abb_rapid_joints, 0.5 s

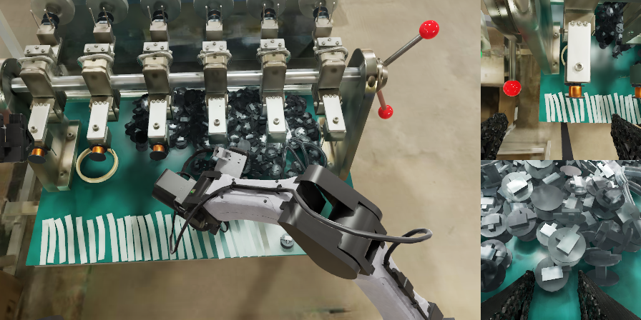R joints 58 131 89 -40 52 78, 346 -12 19, 70 -36 -61, -43 -90 4, 41. L joints 12 78 98 -84 7 10, 277 351 296, 45 -2 -89, 1 -100 2, 94. Camera -76 4 841, 49 -3 -87, -5 -100 1
T_ROB_R: MoveAbsJ [57.5,130.6,88.8,-40.4,51.6,77.7], vmax, fine, tool0;
T_ROB_R: g_MoveTo 41.0;
T_ROB_L: MoveAbsJ [12.0,77.6,98.2,-84.3,6.8,9.5], vmax, fine, tool0;
T_ROB_L: g_MoveTo 94.0;

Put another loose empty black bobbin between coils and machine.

T_ROB_R: MoveAbsJ [57.2,130.5,87.3,-36.8,50.6,76.5], vmax, fine, tool0;
T_ROB_R: g_MoveTo 38.2;
